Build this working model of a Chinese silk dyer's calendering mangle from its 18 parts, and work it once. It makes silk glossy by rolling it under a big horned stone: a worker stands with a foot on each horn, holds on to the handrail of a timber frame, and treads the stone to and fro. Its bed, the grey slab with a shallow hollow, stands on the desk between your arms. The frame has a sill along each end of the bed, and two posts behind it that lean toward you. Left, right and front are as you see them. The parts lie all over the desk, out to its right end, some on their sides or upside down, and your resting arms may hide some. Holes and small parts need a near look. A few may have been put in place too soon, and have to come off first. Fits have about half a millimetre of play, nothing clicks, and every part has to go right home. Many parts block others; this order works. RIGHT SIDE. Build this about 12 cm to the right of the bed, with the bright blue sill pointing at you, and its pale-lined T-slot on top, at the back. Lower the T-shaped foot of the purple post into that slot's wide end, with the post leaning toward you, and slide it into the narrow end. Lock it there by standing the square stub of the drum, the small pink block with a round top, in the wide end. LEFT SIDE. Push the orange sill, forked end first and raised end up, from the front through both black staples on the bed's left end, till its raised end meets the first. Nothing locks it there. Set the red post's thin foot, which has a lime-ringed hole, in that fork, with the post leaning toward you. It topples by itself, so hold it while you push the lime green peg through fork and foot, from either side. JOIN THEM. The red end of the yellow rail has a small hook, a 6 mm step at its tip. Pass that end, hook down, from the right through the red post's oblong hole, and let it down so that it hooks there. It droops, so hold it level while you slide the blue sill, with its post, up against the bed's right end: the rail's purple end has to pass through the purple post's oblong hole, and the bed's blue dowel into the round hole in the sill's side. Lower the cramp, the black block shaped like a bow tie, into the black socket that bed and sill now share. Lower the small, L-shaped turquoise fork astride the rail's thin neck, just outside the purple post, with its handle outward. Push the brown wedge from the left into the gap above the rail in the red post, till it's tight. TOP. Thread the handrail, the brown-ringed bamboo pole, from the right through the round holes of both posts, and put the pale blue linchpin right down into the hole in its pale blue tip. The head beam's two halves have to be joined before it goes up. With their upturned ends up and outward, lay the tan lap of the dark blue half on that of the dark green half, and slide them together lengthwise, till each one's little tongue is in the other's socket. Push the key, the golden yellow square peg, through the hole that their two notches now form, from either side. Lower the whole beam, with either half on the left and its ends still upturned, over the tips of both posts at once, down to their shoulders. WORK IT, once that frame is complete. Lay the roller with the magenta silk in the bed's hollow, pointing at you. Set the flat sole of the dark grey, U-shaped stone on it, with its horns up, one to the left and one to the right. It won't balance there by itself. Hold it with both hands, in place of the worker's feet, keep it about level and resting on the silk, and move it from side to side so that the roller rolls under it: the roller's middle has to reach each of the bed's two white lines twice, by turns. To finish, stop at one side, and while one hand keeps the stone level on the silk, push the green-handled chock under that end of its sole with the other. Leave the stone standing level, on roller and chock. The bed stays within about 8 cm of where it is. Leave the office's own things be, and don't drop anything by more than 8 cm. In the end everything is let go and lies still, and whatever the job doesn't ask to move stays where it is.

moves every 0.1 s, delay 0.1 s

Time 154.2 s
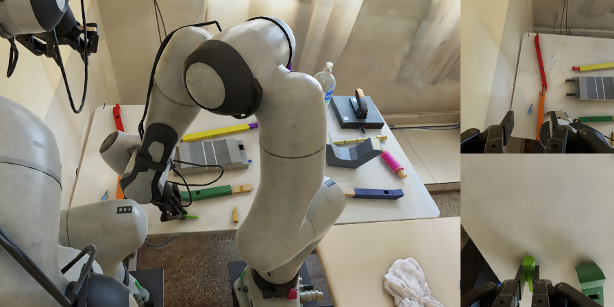C548 R481726388548588498506499600013e512569363 L427598400491590542598500521048e460585264

R495469503
R484470512498501499490
R473476520497503498490
R469486521496504498490
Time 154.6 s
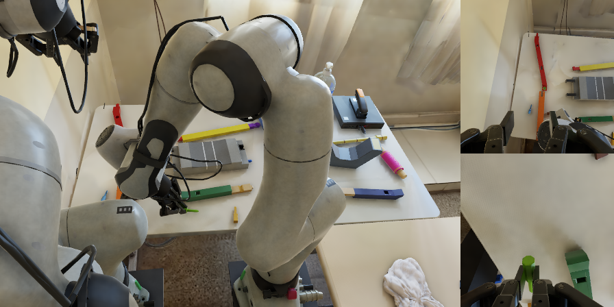C548 R480719391550587501505496600013e514567361 L427598400491590542598500521048e460585264

R463497523494504498490
R460506524493505497490
R466513517492505497490
R464518520492506497490
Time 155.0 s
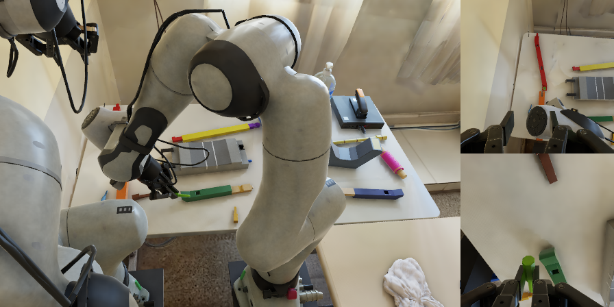C548 R472713399552586501507494600013e513568362 L427598400491590542598500521048e460585264

R463520523492506497490
R470518518493505498490
R467519521493506499490
R465521524494506500490
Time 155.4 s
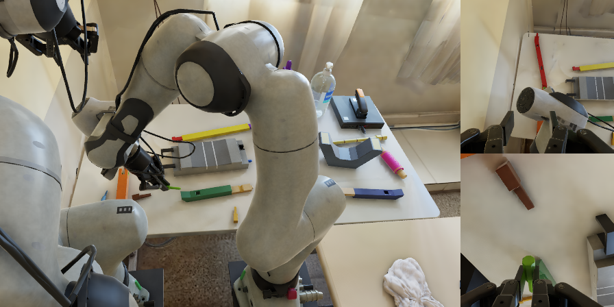C548 R465714406553585497511496599013e508574369 L427598400491590542598500521048e460585264

R464521525495507500490
R463524528495507501490
R464526526495508502490
R467527523495507502490
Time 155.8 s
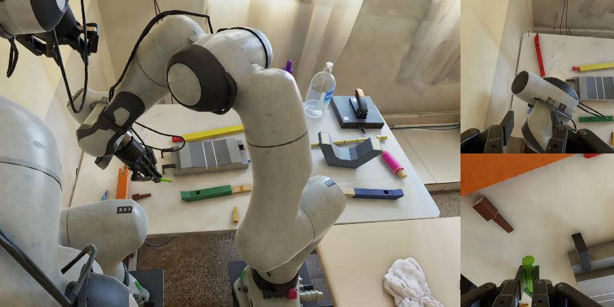C548 R457715415552585495516496599013e504580375 L427598400491590542598500521048e460585264

R472525518496506502490
R476524514496506501490
R479522511496505501490
R482520508496505501490
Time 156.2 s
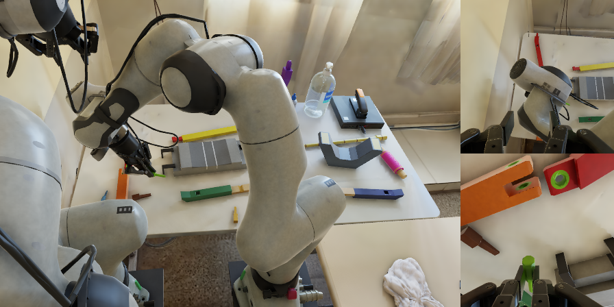C548 R451718422549587493520497598013e500585379 L427598400491590542598500521048e460585264

R483520506496504501490
R485519505496504500490
R486519504496504500490
R487520504496504500490
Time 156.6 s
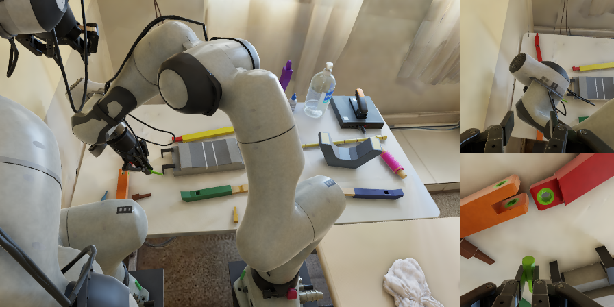C548 R448719425548587492523497597013e499588381 L427598400491590542598500521048e460585264

R487520504496504500490
R489520501496503500490
R490519499496503500490
R492518497496502500490
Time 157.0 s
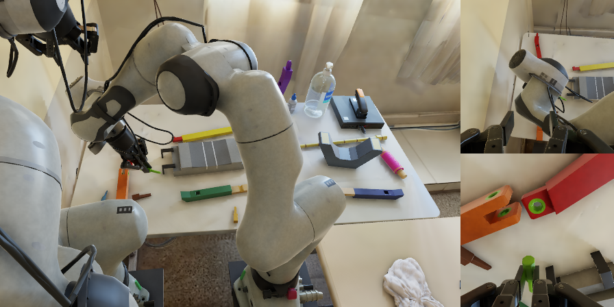C548 R446719427547588491524497597013e498590383 L427598400491590542598500521048e460585264

R493517496496502500490
R493516496496502499490
R493516496496502499490
R494515498497501499490
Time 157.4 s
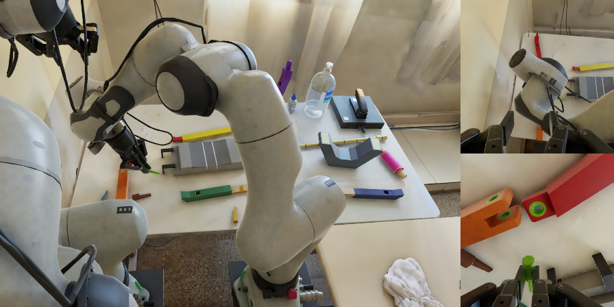C548 R446720427547588490526498597013e498591383 L427598400491590542598500521048e460585264

R495512499
R498507500
hold
R501497501
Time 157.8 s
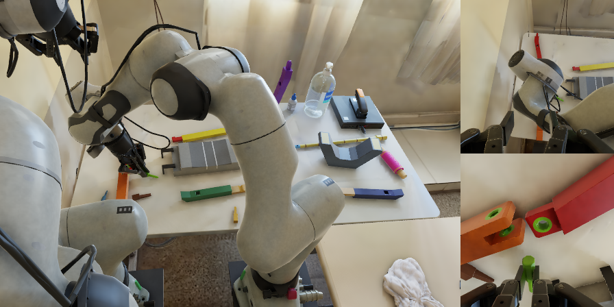C548 R444725426548587487526500597013e495594384 L427598400491590542598500521048e460585264

R501495500
R501496499
R502497499
R502497498
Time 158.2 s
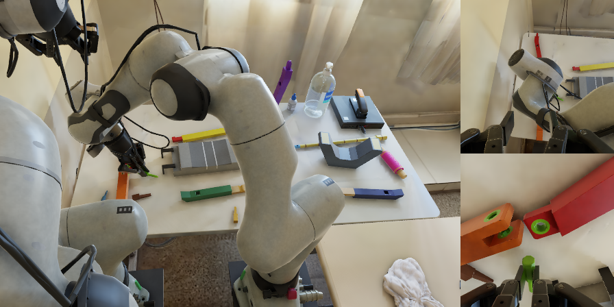C548 R444724427548587487526500597013e495595384 L427598400491590542598500521048e460585264

R502497498
R502497498
R502497498
R502497498
R502498498
R502499498
R502499498
hold
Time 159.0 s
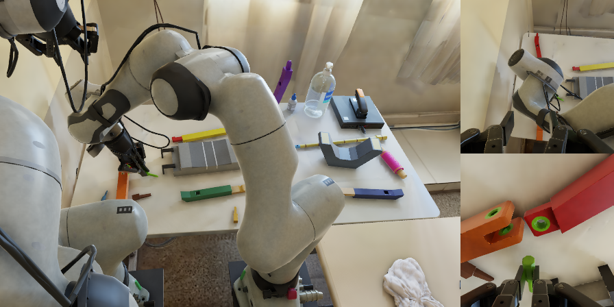C548 R444724426548587487526500597013e495594384 L427598400491590542598500521048e460585264

hold
hold
R499501501
R499502501
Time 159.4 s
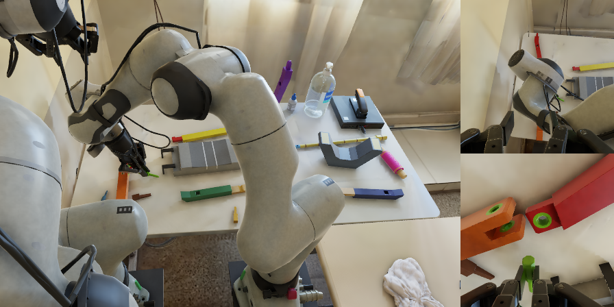C548 R445724426548587487526500597013e495594384 L427598400491590542598500521048e460585264

R498505501
R498508501
R498509502
R497512502
R497514503
R497515503
R497514504
R497513504
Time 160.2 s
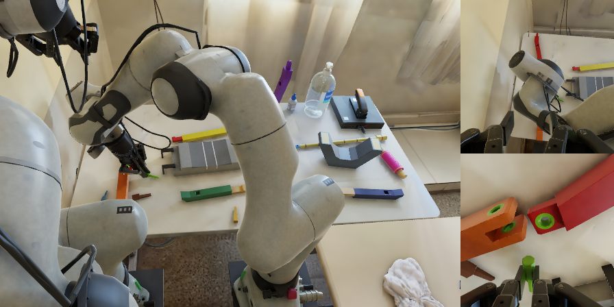C548 R445724425548587487526500597013e495594384 L427598400491590542598500521048e460585264

R496512505
R496511505
R496511505
R497510505
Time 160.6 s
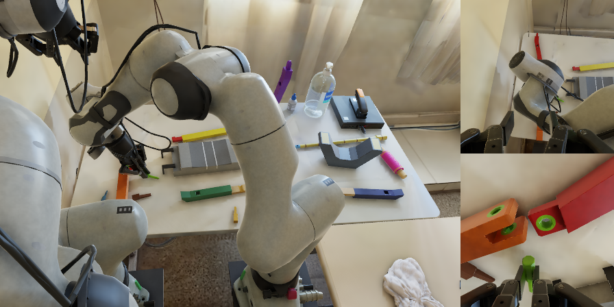C548 R445725425547587487526500597013e495594384 L427598400491590542598500521048e460585264

R497507505
R497504505
R497501504
R499501502
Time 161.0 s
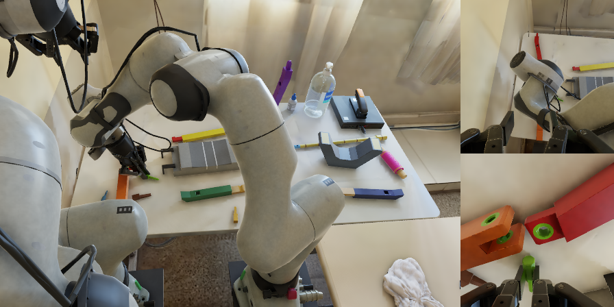C548 R444727426547587487526501597013e495596385 L427598400491590542598500521048e460585264

hold
hold
hold
R501501500500500499521
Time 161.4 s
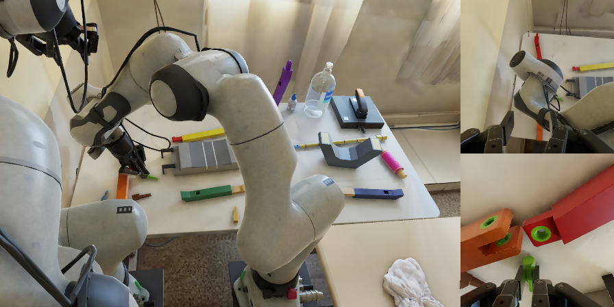C548 R444727427547587487526500597013e494596385 L427598400491590542598500521048e460585264

R501501500500500499521
R501501500500500500521
R501500500500500500511
hold
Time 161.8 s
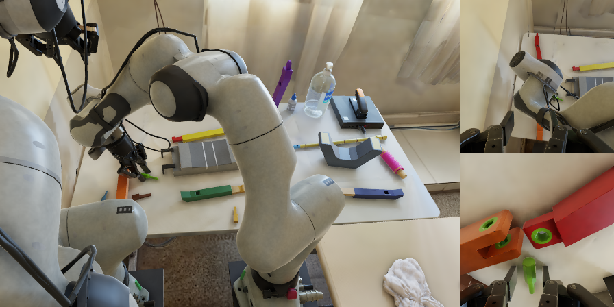C548 R444728426547587487526501596034e494597385 L427598400491590542598500521048e460585264

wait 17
R500498499
R500498498
R501498498
R501499498
R502499499
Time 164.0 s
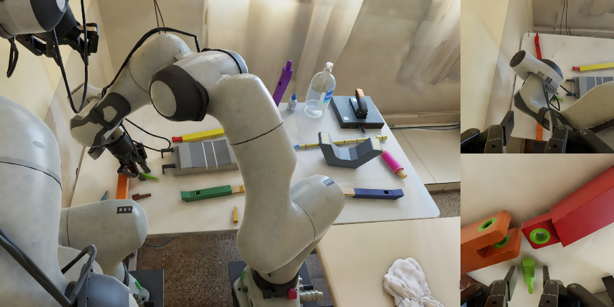C548 R444728427547587487526501596034e494596385 L427598400491590542598500521048e460585264

hold
hold
hold
hold
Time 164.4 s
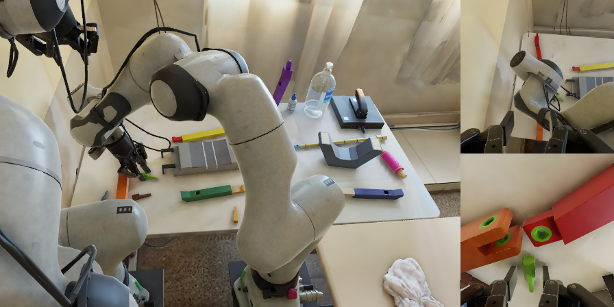C548 R444727426547587487526501597034e494596385 L427598400491590542598500521048e460585264

hold
R497496501
R494491502
R485477504500502501500
R477464504500504502500
R477466499501512502520
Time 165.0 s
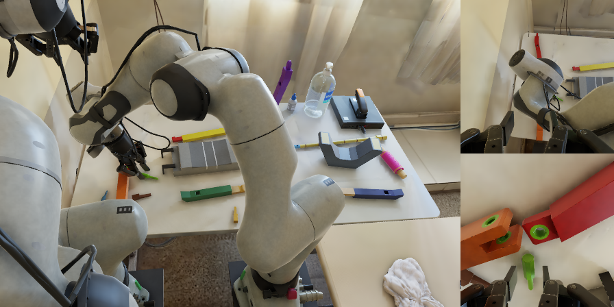C548 R443725427546588488526500597034e495595384 L427598400491590542598500521048e460585264

R479474491501519503520
R483486484499525504519
R487494481498528504506
R489498480497529504500
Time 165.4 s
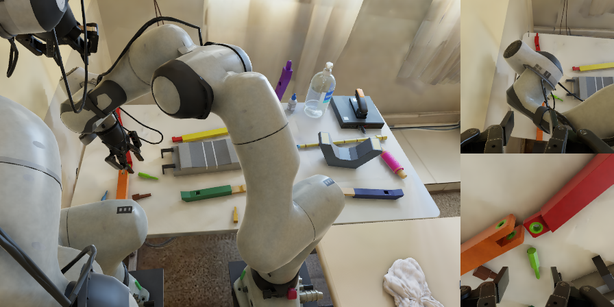C548 R437717427541590485542496591054e496592383 L427598400491590542598500521048e460585264

R489499481497529505500
R489498481497529504500
R489496481497530504500
R488495481496530503500
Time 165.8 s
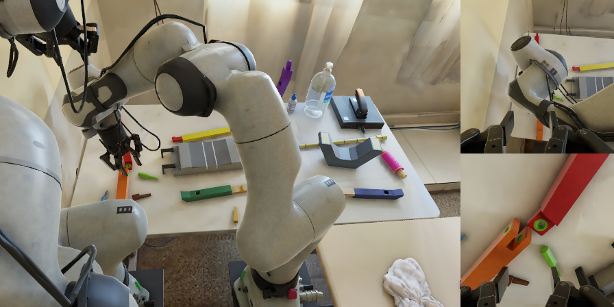C548 R435717423533591475565497576054e498591383 L427598400491590542598500521048e460585264

R488495481496530503500
R488495482495529502500
R487495482495529501500
R488495483494527501500
